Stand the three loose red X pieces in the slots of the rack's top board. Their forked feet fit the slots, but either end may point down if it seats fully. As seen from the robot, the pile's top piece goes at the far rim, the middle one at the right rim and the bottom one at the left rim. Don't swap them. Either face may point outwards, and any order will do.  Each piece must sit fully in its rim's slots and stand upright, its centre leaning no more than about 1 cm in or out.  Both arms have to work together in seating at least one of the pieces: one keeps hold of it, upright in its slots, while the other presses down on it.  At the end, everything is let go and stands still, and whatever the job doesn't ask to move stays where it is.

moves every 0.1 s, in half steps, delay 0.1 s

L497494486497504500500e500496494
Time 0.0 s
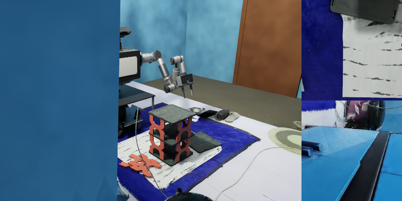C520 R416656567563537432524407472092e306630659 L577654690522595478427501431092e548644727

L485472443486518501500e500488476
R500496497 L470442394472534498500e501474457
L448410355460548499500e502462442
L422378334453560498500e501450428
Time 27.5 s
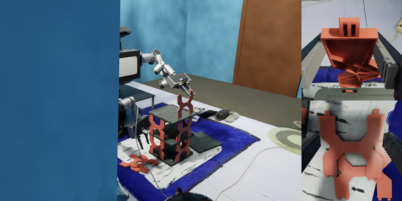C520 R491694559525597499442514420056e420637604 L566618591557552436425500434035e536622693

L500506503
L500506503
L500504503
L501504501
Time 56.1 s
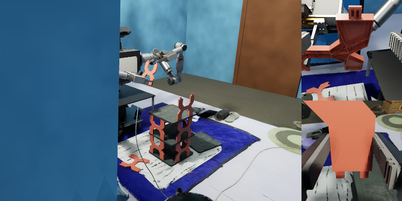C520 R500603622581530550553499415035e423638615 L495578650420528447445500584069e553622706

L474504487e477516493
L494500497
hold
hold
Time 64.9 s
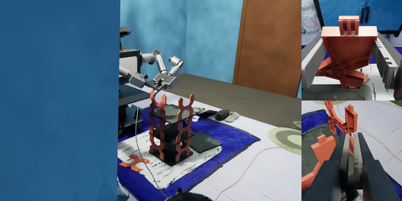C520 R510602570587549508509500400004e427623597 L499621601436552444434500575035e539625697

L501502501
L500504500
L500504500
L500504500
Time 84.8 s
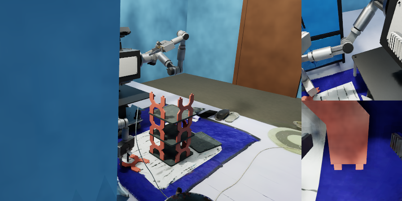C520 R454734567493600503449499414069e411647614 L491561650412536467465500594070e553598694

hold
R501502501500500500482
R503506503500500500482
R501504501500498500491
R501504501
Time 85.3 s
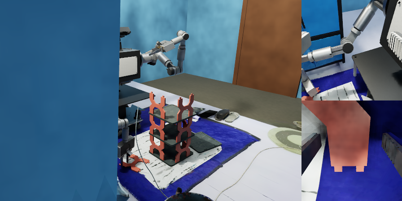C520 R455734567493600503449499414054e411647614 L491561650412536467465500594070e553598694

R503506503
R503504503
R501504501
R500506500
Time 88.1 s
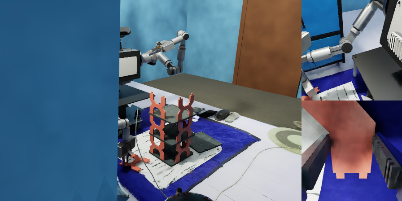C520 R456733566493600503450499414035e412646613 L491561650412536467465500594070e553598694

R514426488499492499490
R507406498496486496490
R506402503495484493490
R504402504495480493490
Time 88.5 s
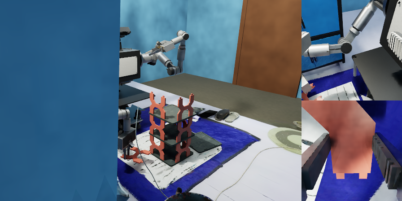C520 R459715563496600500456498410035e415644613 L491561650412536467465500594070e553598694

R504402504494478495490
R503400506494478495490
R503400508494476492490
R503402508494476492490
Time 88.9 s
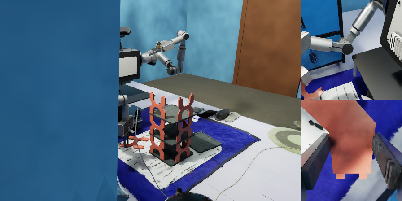C520 R459697564499600496470496405035e417644615 L491561650412536467465500594070e553598694

R499402510494474492490
R498400511492474490490
R498402514491474492490
R498400514493472493490
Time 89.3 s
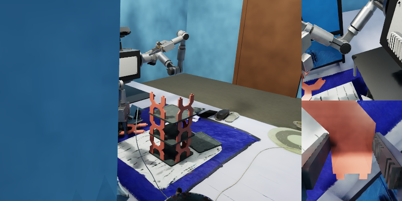C520 R460675567507599492489493401035e419641613 L491561650412536467465500594070e553598694

R496400516494472492490
R496400516491472489490
R494400519491470489490
R498444511496484496490e513474477 Le500500500
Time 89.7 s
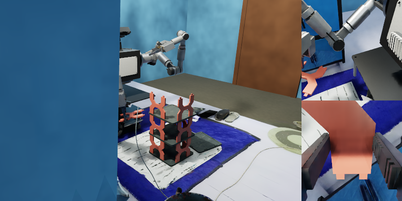C520 R459653571516598489511487401035e422635605 L491561650412536467465500594070e553598694

R498444511496484496490e515468478
R496456510496486496490
R500486500
hold
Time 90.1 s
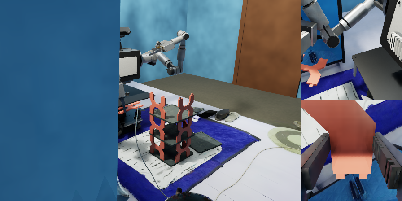C520 R458640573521597488524482405035e425628600 L491561650412536467465500594070e553598694

hold
R503498500e500500500
R511494499500500494490e499500499
R523490502499500486490e497502500
R534484501498498482490e496504499
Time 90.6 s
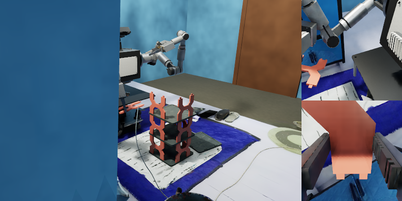C520 R460639573524596488523482404035e425628600 L491561650412536467465500594070e553598694

R543476504498498476490e497504497
R550468511499498472490e496504499
R556462519501496469490e494504497
R559454527503496464490e494506497
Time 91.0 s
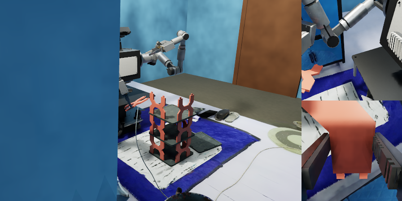C520 R470633575543590487520477405035e424629600 L491561650412536467465500594070e553598694

R558446537505494462490e494506497
R553438546510492463490e493504496
R546432556514492461490e494504495
R541428565517490461490e493506496
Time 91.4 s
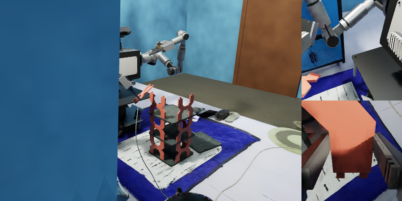C520 R482620584567574495517477404035e423630599 L491561650412536467465500594070e553598694

R530428571518486465490e494506497
R519428577518484468490e494504497
R508430578520484469490e494506497
R499436575520484475490e494506497
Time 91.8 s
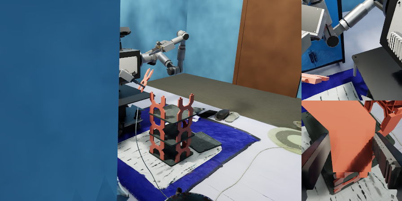C520 R488606598582556509521485403035e422631598 L491561650412536467465500594070e553598694

R493444570519484479490e494504497
R487454561518486484490e496504499
R487464550515488487490e496504499
R489474536511490491490e496502499
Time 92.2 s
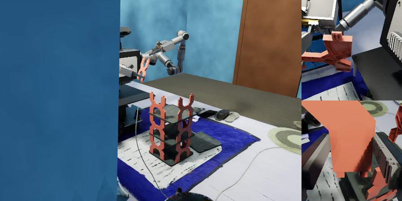C520 R486593615588538528531497405035e421632598 L491561650412536467465500594070e553598694

R492484520506494497490e500500497
R496494507e501498499
hold
hold
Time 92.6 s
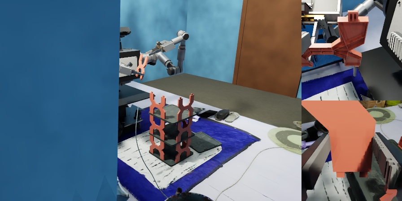C520 R485590618588534532535500406035e420632597 L491561650412536467465500594070e553598694

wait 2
L472516486499498501500e483520492
L419538470497496506500e449556478
L408536473497498506500e441560479
L456516489e471526490
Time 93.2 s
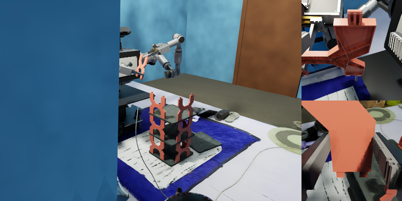C520 R485590618588534532535500406035e420632597 L481566646412534466464500593070e547604692

L491504498
L500500500
hold
hold
L500500500500500500460
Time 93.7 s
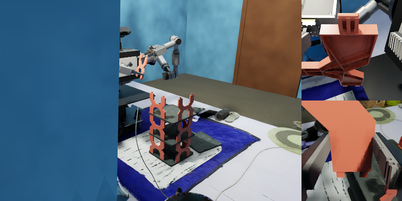C520 R485590618588534532535500406035e420632597 L477568645412533466464500593070e544607691

L500500500500500500460
L500500500500500500460
L500500500500500500460
L500500500500500500465
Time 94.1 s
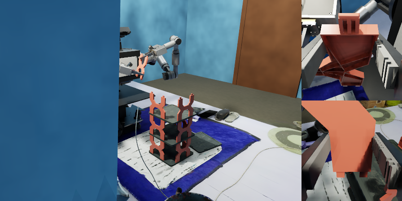C520 R485590618588534532535500406035e420632597 L477568645412533466464500593035e544607691

L500500500500500500466
L500500500500500500466
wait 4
R500500500500500500521
R500500500500500500522
R500500500500500500517
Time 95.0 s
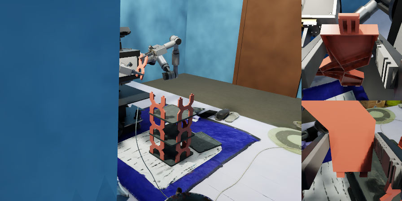C520 R485590618588534532535500406045e420632597 L477568645412533466464500593035e544607691

hold
hold
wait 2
R488484495
R476466491
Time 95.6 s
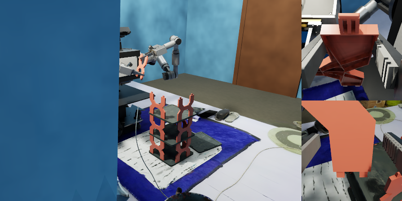C520 R485589618588534532535500406056e421631597 L477568645412533466464500593035e544607691

R465452487
R460444485
R477466493
R496492499
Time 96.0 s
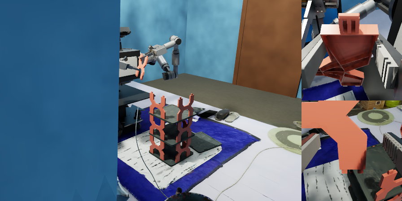C520 R478581616588534532534500406056e424621591 L477568645412533466464500593035e544607691

hold
hold
L517510491500496500490e503508506
L564540466500488497490e516524520
L621580442501476493490e531542540
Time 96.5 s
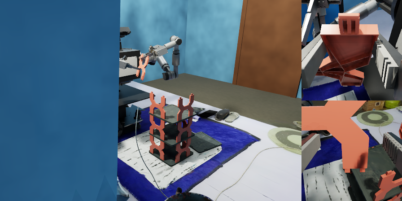C520 R477579615589534532534500406056e425619590 L481569643413533463461501592035e545609693

L664616442507468490490e539554558
L687644462511468488490e541558570
L689658489513470485490e537558575
L669654514515474484490e532548572
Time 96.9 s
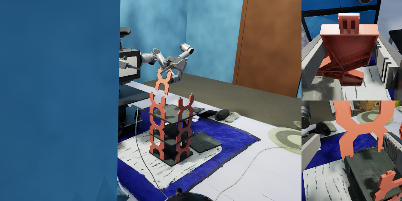C520 R477579615589534532534500406056e425619590 L517595633426542447442501582035e553619704

L629624528515482487490e524536560
L575576525510490492490e513520536
L527528512e503508514
L506506503
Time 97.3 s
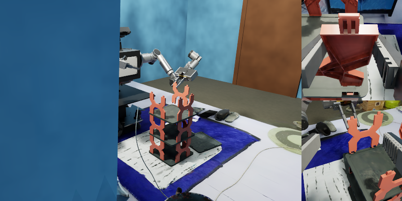C520 R477579615589534532534500406056e425619590 L540618638437553443433500574035e557627715

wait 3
L500502500
L501504501
L503504503
L504504501
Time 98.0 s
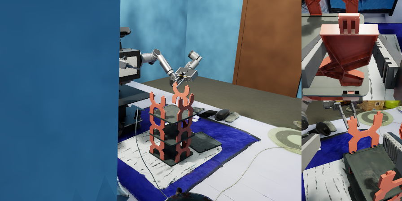C520 R477579615589534532534500406056e425619590 L541618638437553443433500574035e557627716

L503504500
L501504501
hold
L501502501
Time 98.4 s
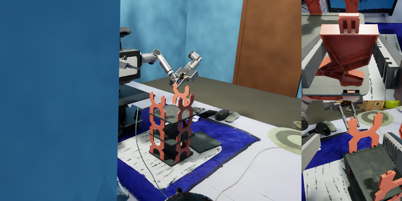C520 R477579615589534532534500406056e425619590 L541619638437552443433500574036e557627716

L501504501
L503504500501502501490
L503504500
L501504501
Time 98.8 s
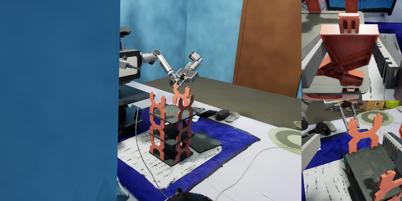C520 R477579615589534532534500406056e425619590 L542620638436552444433499575036e557627716

L501504501
L501504501
hold
hold
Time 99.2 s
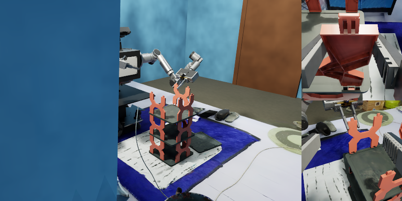C520 R477579615589534532534500406056e425619590 L542620638436552444434499575036e558627717

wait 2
L501502501
L501504501
L501504501
L501504501
L501504501
L501504501
